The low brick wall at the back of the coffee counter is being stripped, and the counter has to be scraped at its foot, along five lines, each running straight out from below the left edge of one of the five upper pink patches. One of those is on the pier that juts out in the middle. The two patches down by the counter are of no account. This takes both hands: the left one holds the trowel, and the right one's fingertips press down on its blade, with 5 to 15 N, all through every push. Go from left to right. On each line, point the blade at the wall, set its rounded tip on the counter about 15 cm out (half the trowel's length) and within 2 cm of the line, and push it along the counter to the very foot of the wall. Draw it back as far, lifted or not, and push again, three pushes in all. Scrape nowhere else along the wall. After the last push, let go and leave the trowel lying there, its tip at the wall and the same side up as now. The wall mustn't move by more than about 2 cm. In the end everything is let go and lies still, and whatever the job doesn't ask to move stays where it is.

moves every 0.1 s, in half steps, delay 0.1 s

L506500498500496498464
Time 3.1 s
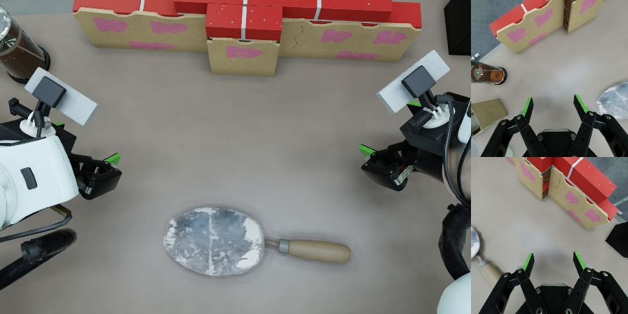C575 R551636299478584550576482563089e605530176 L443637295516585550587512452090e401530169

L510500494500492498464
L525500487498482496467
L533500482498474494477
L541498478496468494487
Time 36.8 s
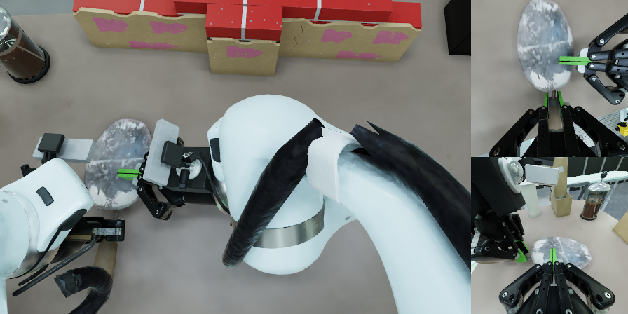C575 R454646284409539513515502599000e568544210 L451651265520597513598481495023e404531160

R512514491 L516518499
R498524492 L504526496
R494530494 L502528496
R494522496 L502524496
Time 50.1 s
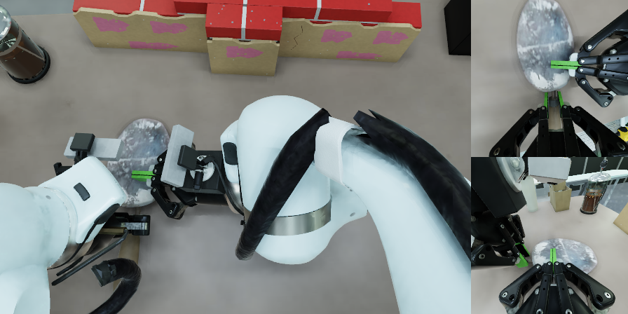C575 R456653285408538513515502599000e568547214 L455658267519597512598481495023e406530169

R503518486 L498498490
R506518500 L502496504
R506518504 L502498508
R505518512 L501498518
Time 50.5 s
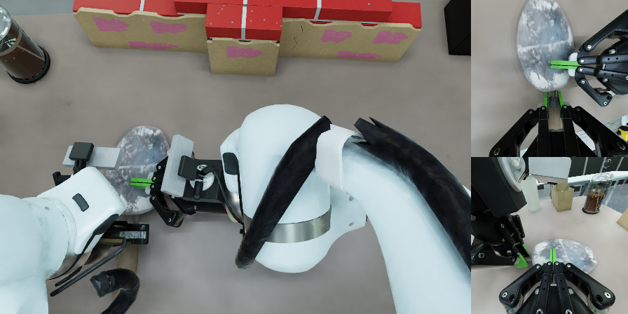C575 R455654283408537513515502599000e568546214 L455658265519597512598481495023e406530168

R505518516 L501498524
R507516520 L501498528
R507516520 L501498528
R507516520 L501498528
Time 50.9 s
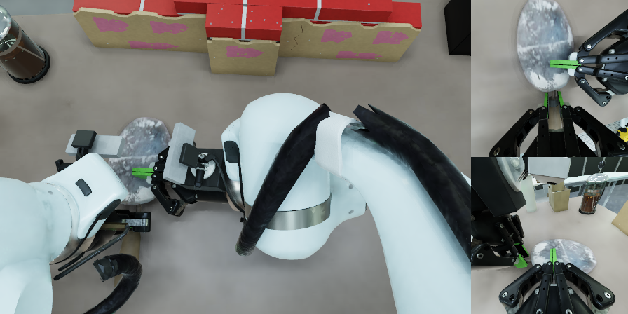C575 R456654288408537514515501599000e567548216 L456658269520597512598481496023e407530172

R505518520 L499498528
R505518520 L499498528
R505516518 L499498526
R507516518 L501498526
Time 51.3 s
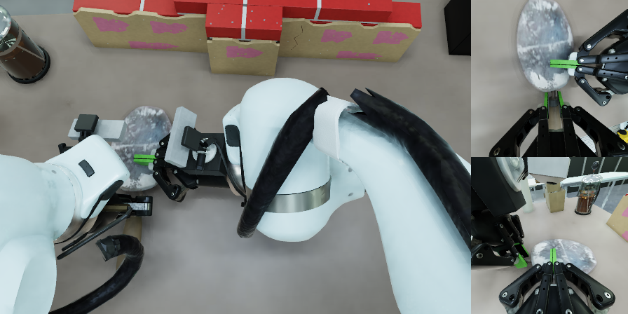C575 R456654293408537514515501599000e567549218 L456658275520597512598481496023e407530177

R507516518 L501498528
R505516520 L501498528
R505516520 L499498528
R505516518 L499498526
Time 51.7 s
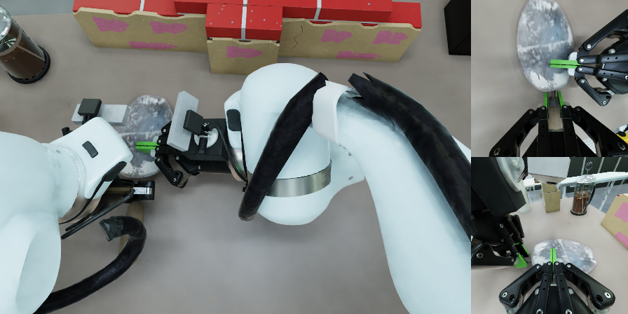C575 R456654298408537514515501599000e566551220 L456658280520597512598481495023e408531182

R505516520 L501498526
R505516520 L501498528
R505516520 L501498528
R505516518 L501498526
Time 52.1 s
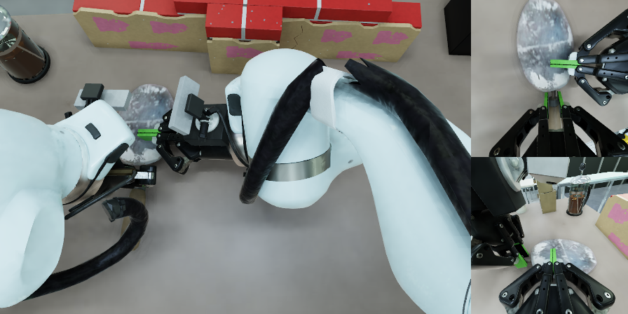C575 R457654304408537514515501599000e566553222 L457658286520597512598481495023e409532186

R505516518 L501498526
R505516518 L501498526
R505516520 L501498528
R505516520 L499498528
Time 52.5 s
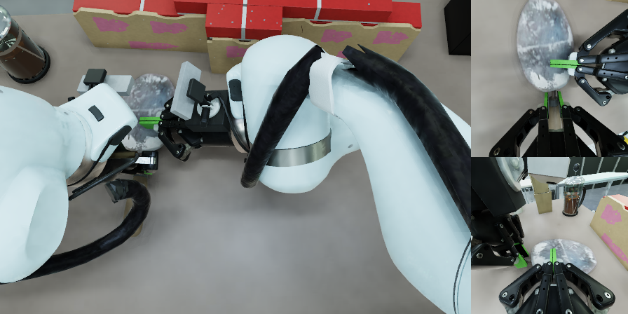C575 R457654309408537514515501599000e565555225 L457658291520597512598481495023e409533191

R505516518 L499498526
R505516518 L499498526
R505516518 L501498526
R505516518 L501498526
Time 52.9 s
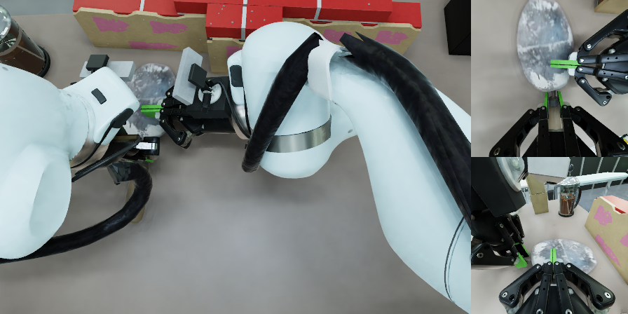C575 R458654315408537514515501599000e565557227 L457658296520597512598481495023e409534195

R505516514 L499498522
R504516510 L499498516
R504516506 L499496514
R504516506 L499498514
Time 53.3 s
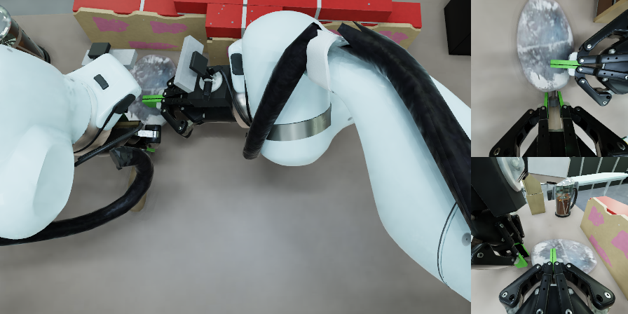C575 R458654319408537514515501599000e564559229 L458658301520597512598481495023e410535198

R506518506 L499498514
R504518500 L499498512
R504518494 L500498510
R504516492 L500498506
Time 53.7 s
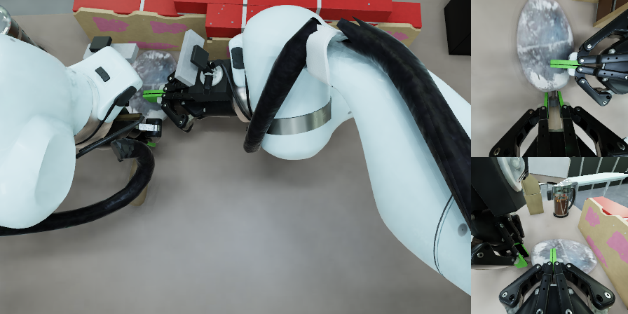C575 R458654321408537514515501599000e564560230 L458658303520597512598481495023e410535200

R504518492 L500498506
R504518492 L500498506
R504516492 L500498506
R504516492 L500498506
R504518492 L500498506
R504518492 L500498506
R504516492 L500498506
R505506482 L498492494
R507494474 L497488480
R508480450 L494482452
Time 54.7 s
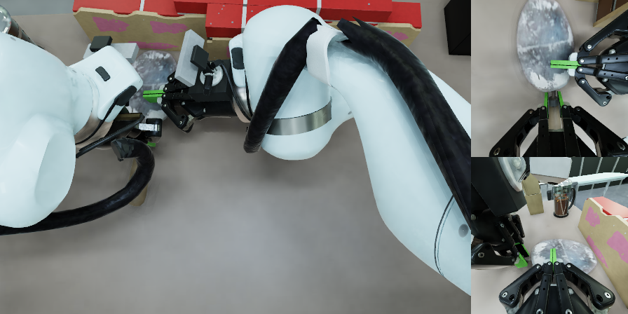C575 R458654320408537514515501599000e565559229 L458658302519597512598481495023e410535198

R509472436 L493482430
R509472438 L493488426
R507478440 L493494426
R505488436 L493496428
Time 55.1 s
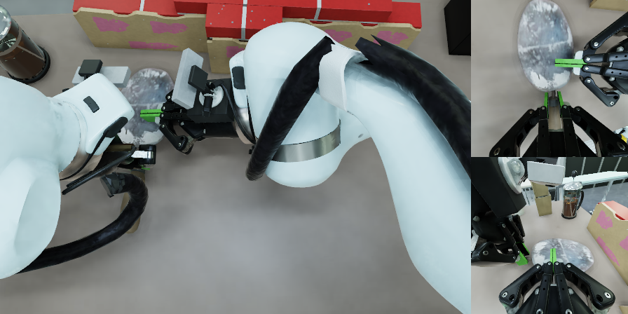C575 R459648308408538513515502599000e568552222 L457653290519597512598481495023e408532187

R503490428 L492496422
R504492454 L494498450
R508492454 L496500450
R509498442 L499502442
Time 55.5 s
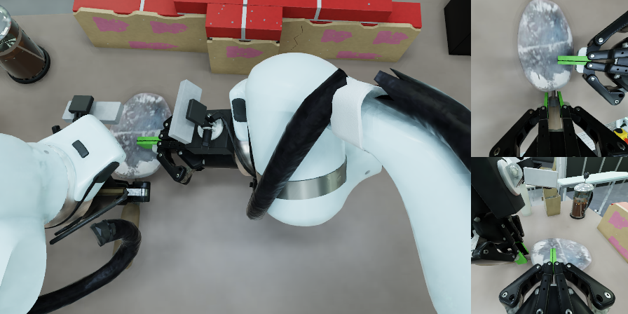C575 R459646297409538513515502599000e571546216 L456652278520597513598481495023e406530174

R510496420 L500500418
R508494452 L499498444
R520496461 L510500454
R534498454 L524504451
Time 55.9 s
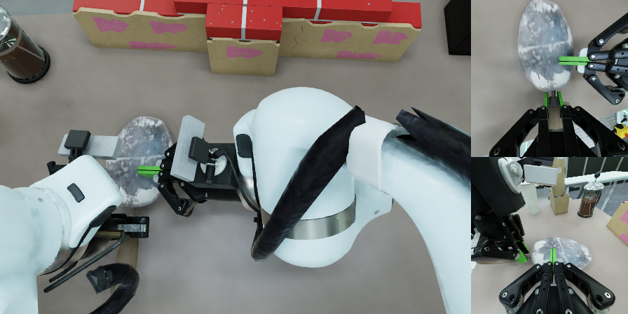C575 R461646285409538513515502599000e574542210 L457651266520597513598481495023e404530163

R543494432 L535502432
R528490457 L518500455
R537496478 L527502475
R555502483 L549504482
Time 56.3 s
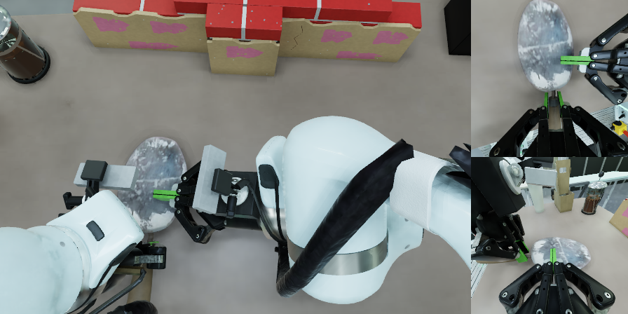C575 R467645276409538513515502599000e579537204 L463650257520597513598481495023e403531157

R575498474 L571504473
R547494480 L541504484
R541502486 L534510494
R549508488 L546512496
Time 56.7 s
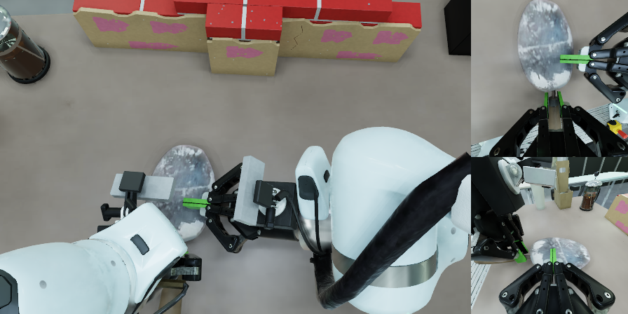C575 R478645273409538513515502599000e585534200 L474650253520597513598480495023e405531160

R565506487 L564512493
R549498488 L542508496
R519516489 L516516499
R500528490 L506524498
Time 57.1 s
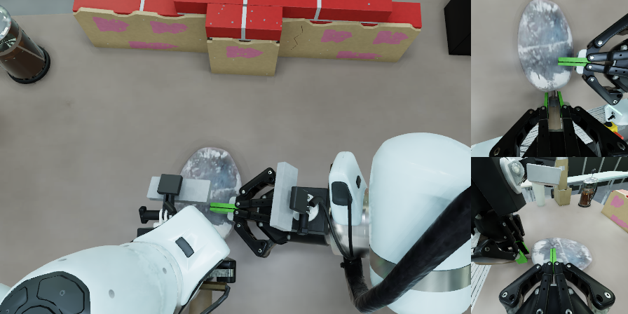C575 R488647271409538513515502599000e589533199 L485652253520597512598480495023e409530165

R498532494 L506528496
R498522496 L504522498
R500514496 L502516498
R500512496 L500512500
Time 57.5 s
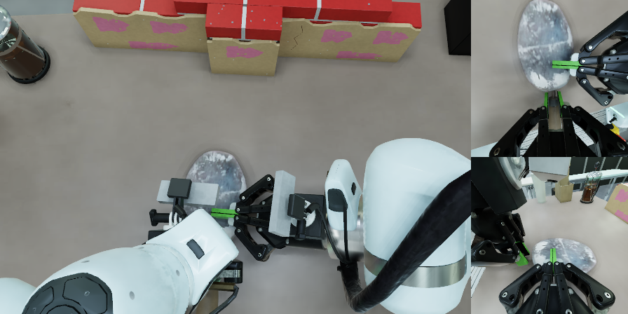C575 R488652270409538513515502599000e587534201 L487656252520597512598481495023e411530169

R500514496 L498510500
R500514496 L496506500
R500518498 L498504500
R500522496 L498504500
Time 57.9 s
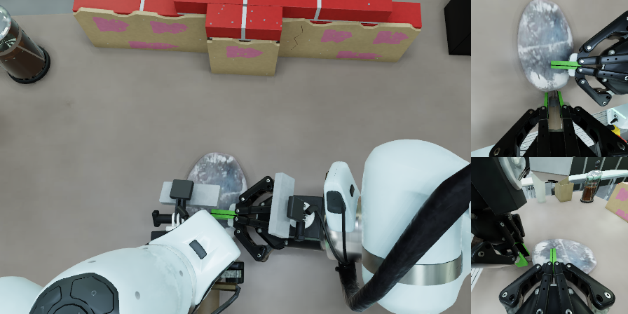C575 R488653270408537513515501599000e586535202 L487657252520597512598481495023e411530170

R502520496 L498504500
R504518492
R504518492
R504518492
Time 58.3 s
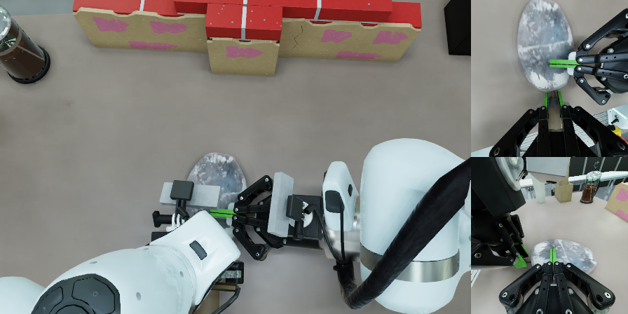C575 R487654270408537513515501599000e585535203 L487657252520597512598481495023e411530171

R504518492
R504516492
R504516492
R504516492
R504516496 L498500504
R506516500 L500500508
R508516508 L499500518
R509516516 L503500524
R509518520 L503500528
R507518518 L503502528
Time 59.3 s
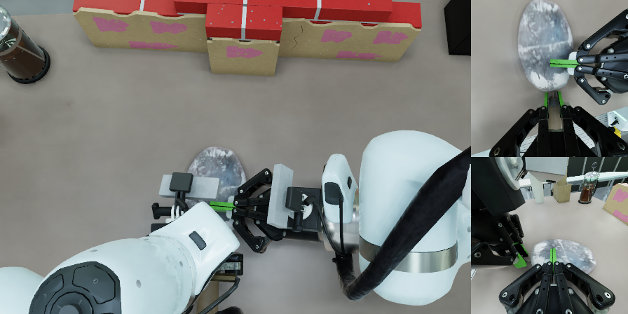C575 R487654274408537514515501599000e585536205 L487657255519597513598481496023e412531173

R509518518 L505500528
R509516518 L505500528
R509516518 L505500528
R507516518 L503500526
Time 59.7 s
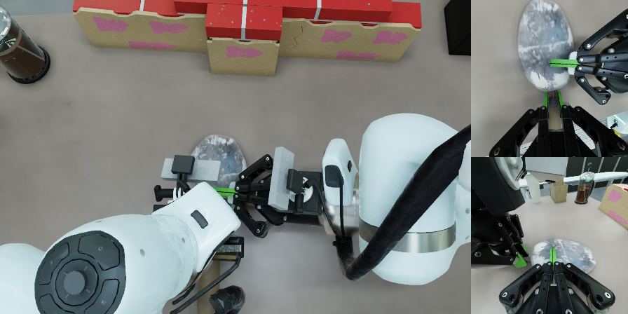C575 R488654279408537514515501599000e584537207 L487657261519597513598481496023e413531178

R507516518 L503500528
R507516518 L503500528
R507516518 L505500528
R507518518 L505500528
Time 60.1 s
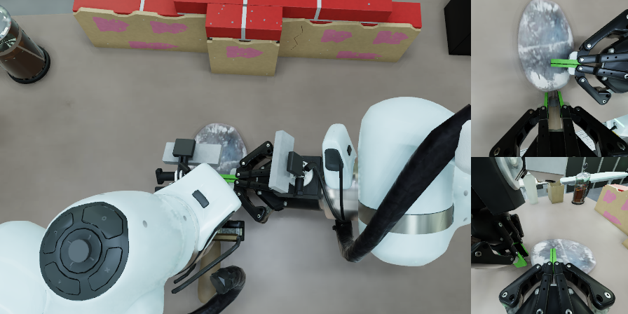C575 R488654285408537514515501599000e583538210 L487657266520597513598481496023e413531182

R507516518 L505500528
R507516518 L505500526
R507516518 L505500526
R505516518 L503500528
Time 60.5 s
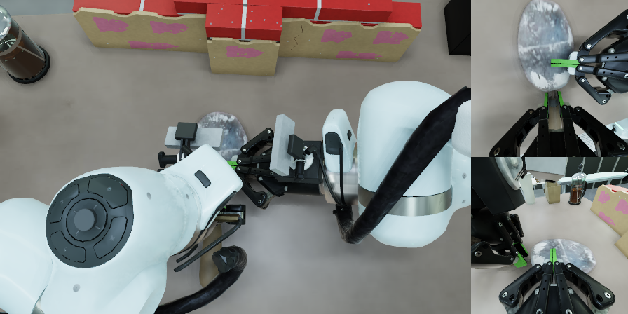C575 R488654290408537514515501599000e582540212 L488657272520597513598481496023e414532187

R505518518 L503500528
R507518518 L505502528
R507518518 L505500526
R507516518 L505500528
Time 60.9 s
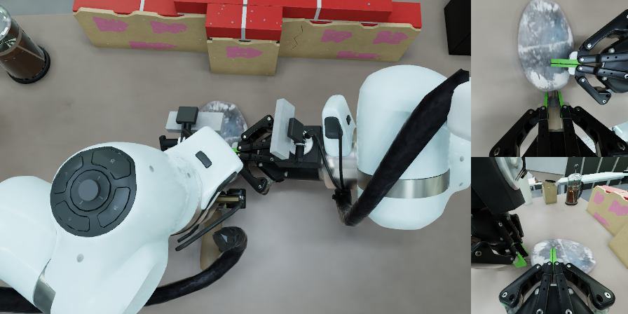C575 R489654296408537514515501599000e581541215 L488658277520597513598481496023e414533191

R505516518 L505500526
R507518518 L505500528
R507518518 L505502526
R507518518 L505500528
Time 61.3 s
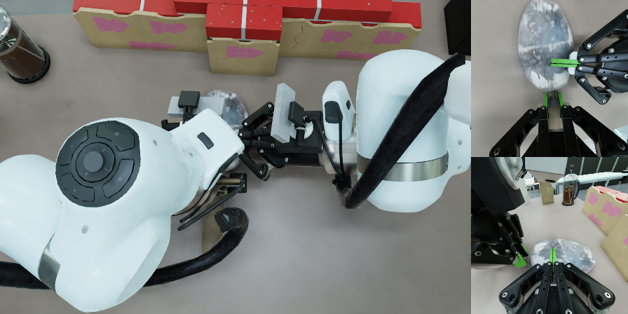C575 R489654301408537514515501599000e580543218 L489657282520597513598481496023e415534195

R505518514 L505500526
R505516512 L503500522
R506518506 L503502516
R506518504 L503502514
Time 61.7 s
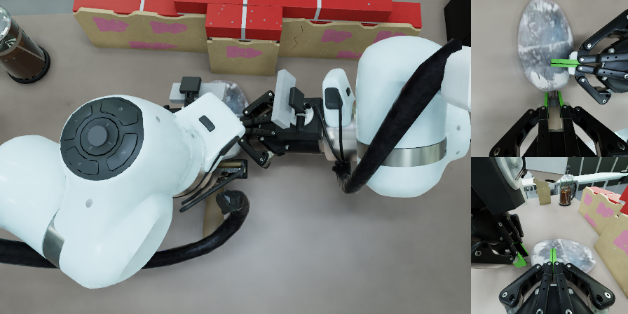C575 R489654306408537514515501599000e580544220 L489657287519597513598481496023e415536199

R506518504 L503502516
R506518506 L503500516
R504518500 L503500514
R504518492 L504502510
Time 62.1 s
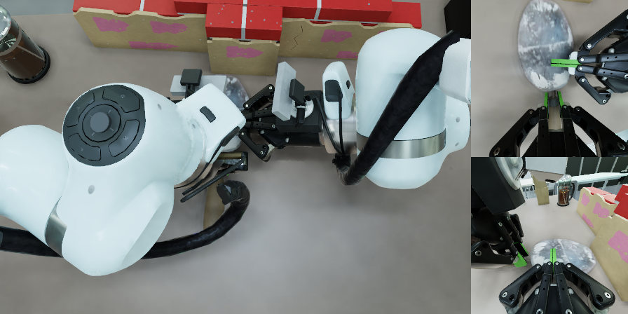C575 R490654308408537514515501599000e579545221 L489657290519597513598481496023e415536200

R504518490 L504502506
R504518490 L504502506
R504518490 L504502506
R504518490 L504502506
R504518490 L504502506
R504518490 L504502506
R504518490 L504502506
R504518490 L504500506
R503506478 L503500486
R504494466 L500500466
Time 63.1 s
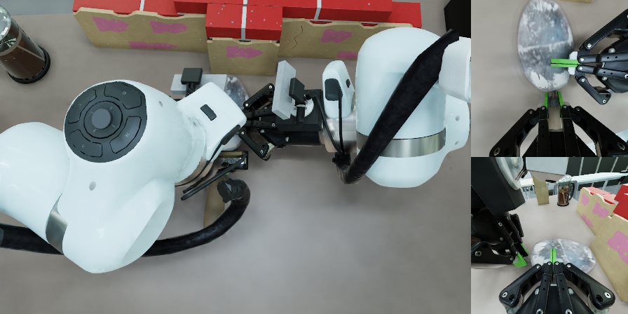C575 R490654308408537514515501599000e580545221 L489657290519597512598481496023e415536200

R503494444 L497500438
R499492436 L495502426
R499496444 L495508428
R499498440 L497508432
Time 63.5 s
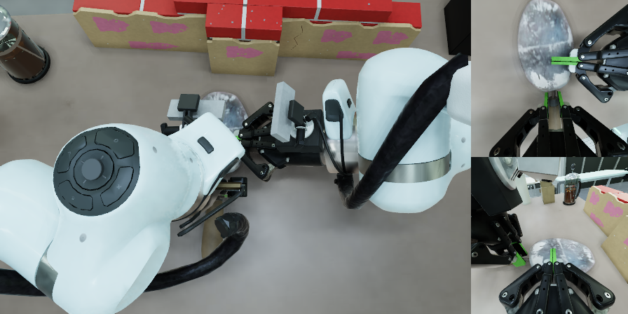C575 R489653298408538513514502599000e581541216 L488656279519597513598481496023e414533191

R499498434 L495506430
R499498426 L495506428
R499498428 L495506432
R499500430 L497506438
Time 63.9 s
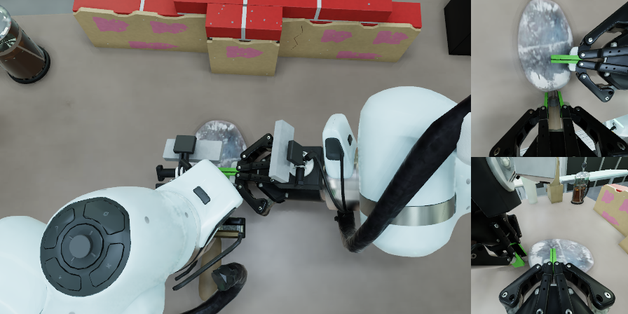C575 R488653285408538513514502599000e584538209 L488657265519597513598481496023e413531181

R497502428 L497506438
R498500456 L498506460
R502506468 L497506470
R501512470 L497506474
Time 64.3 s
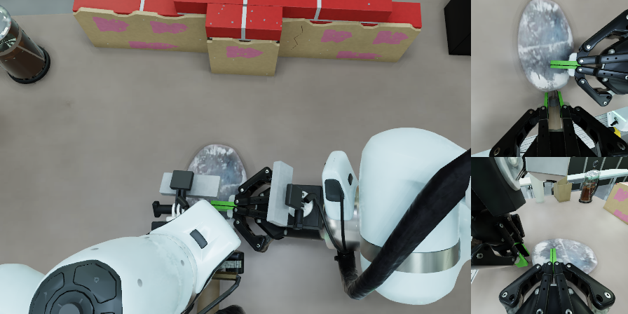C575 R487653273408538513515502599000e586535204 L487657255519597513598481496023e412531172

R501516472 L499506476
R503516486 L500500490
R506516500 L504500504
R506516504 L504500508
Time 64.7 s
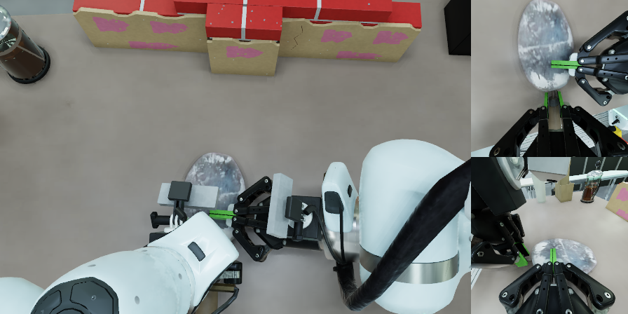C575 R487654270408537513515501599000e585535203 L486657252519597513598481496023e411530170

R506516510 L505500516
R507516516 L505500522
R507516520 L505500528
R507516520 L505500528
